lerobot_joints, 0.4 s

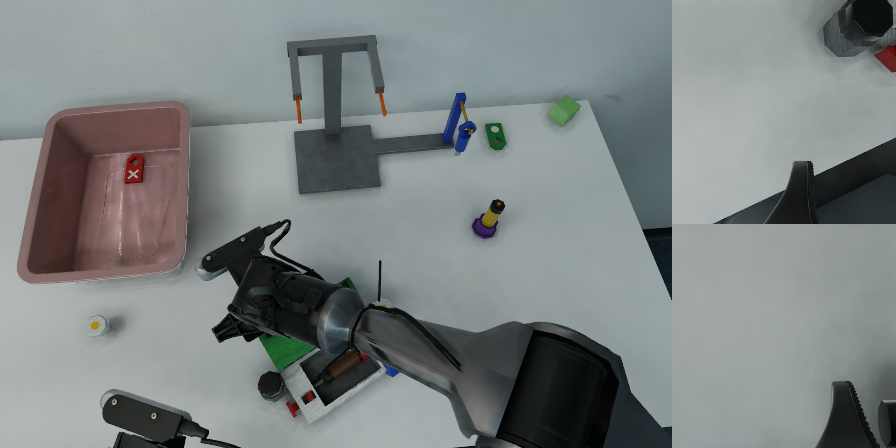R joints 56 125 -94 -10 50 34, 300 73 54, 24 12 -96, 45 -89 0, 38. L joints -57 52 -21 9 35 -43, 121 148 114, 31 -35 -88, -42 -89 21, 62. Camera 95 1 703, 45 -5 -89, -12 -99 0
{"right_j1.pos": 55.5, "right_j2.pos": 124.8, "right_j3.pos": -93.7, "right_j4.pos": -10.3, "right_j5.pos": 49.6, "right_j6.pos": 34.1, "right_grip.pos": 38, "left_j1.pos": -56.7, "left_j2.pos": 51.7, "left_j3.pos": -20.9, "left_j4.pos": 9.1, "left_j5.pos": 35.3, "left_j6.pos": -42.7, "left_grip.pos": 62}

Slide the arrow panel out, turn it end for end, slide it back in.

{"right_j1.pos": 55.4, "right_j2.pos": 124.6, "right_j3.pos": -94.2, "right_j4.pos": -10.3, "right_j5.pos": 49.9, "right_j6.pos": 34.2, "right_grip.pos": 39, "left_j1.pos": -56.7, "left_j2.pos": 51.7, "left_j3.pos": -20.9, "left_j4.pos": 9.1, "left_j5.pos": 35.3, "left_j6.pos": -42.7, "left_grip.pos": 62}
